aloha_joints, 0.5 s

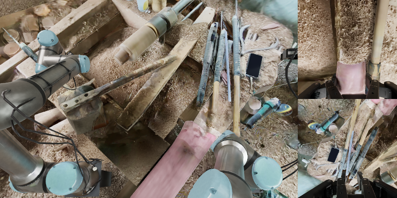R joints 44 -128 109 -94 -69 -41, 372 -444 448, 50 -1 -86, 2 100 0, 29. L joints 87 -70 109 -138 -79 -51, 599 538 93, 17 19 -97, -76 66 0, 65. Camera -17 48 968, 42 1 -91, -2 -100 -2
[1.512, -1.225, 1.902, -2.412, -1.371, -0.892, 0.74, 0.765, -2.226, 1.911, -1.646, -1.212, -0.712, 0.34]

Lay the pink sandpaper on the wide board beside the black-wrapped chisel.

[1.512, -1.112, 1.973, -2.595, -1.370, -0.892, 0.28, 0.765, -2.226, 1.911, -1.646, -1.212, -0.712, 0.34]
